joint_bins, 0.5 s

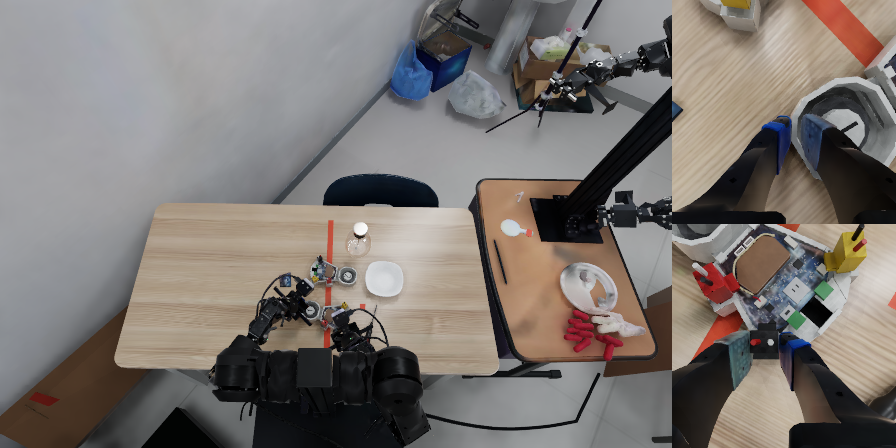R joints -19 14 -28 94 2 -1 -30, 208 -45 36, 56 31 -77, 49 -87 0, 15. L joints -9 -21 32 76 -17 -18 39, 292 70 25, 39 -37 -84, -69 -72 0, 7. Camera -127 -34 1291, 49 1 -87, 2 -100 1

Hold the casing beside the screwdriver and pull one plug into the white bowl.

124 136 134 167 133 130 96 0 128 128 128 128 128 128 128 0
